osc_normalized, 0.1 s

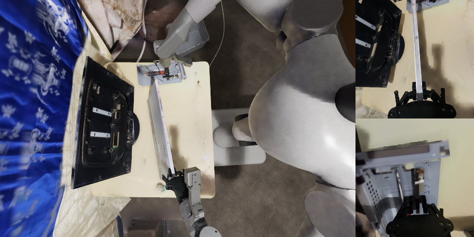R 389 -377 25, 1 0 -100, -7 100 0, 18. L 384 157 242, 34 -63 -69, -93 -13 -34, 12. Camera 355 61 839, -1 -20 -98, -100 7 0

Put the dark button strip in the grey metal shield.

[-0.009, 0.001, -0.006, 0.000, 0.004, -0.002, 0.48, 0.000, 0.000, 0.000, 0.000, 0.000, 0.000, 1.00]
